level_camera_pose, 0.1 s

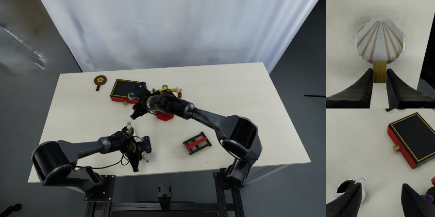R -116 688 443, -54 74 41, 62 2 78, 45. L -125 879 270, 20 98 4, 20 -1 -98, 14. Camera 934, -1 85 53, 100 1 0
R471672361446574541562502578045 L469720317520598504520499402014

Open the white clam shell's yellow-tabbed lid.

R472674360447575541561499579051 L469719318521598504524499403000
